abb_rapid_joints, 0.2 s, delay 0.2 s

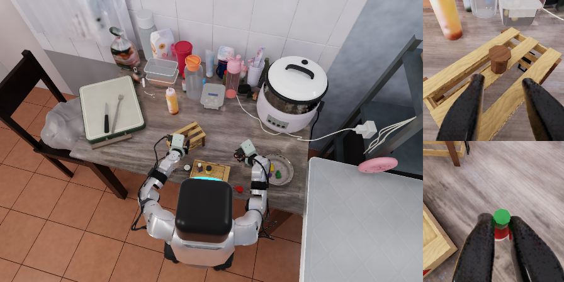R joints -41 -25 -3 17 -13 48 56, 408 -142 102, 64 49 -59, 61 -79 0, 15. L joints -44 33 -32 20 -54 24 15, 450 130 117, 89 -16 -42, -17 -99 0, 37. Camera -176 -20 1191, 51 1 -86, 6 -100 2
T_ROB_R: MoveAbsJ [-41.2,-24.9,-3.2,16.6,-12.6,48.3,55.5], vmax, fine, tool0;
T_ROB_R: g_MoveTo 14.5;
T_ROB_L: MoveAbsJ [-43.6,33.4,-31.8,20.5,-53.8,24.1,14.9], vmax, fine, tool0;
T_ROB_L: g_MoveTo 37.0;

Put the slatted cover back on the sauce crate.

T_ROB_R: g_MoveTo 0.0;
T_ROB_L: MoveAbsJ [-44.6,32.7,-31.7,21.7,-53.2,23.6,15.8], vmax, fine, tool0;
T_ROB_L: g_MoveTo 38.3;
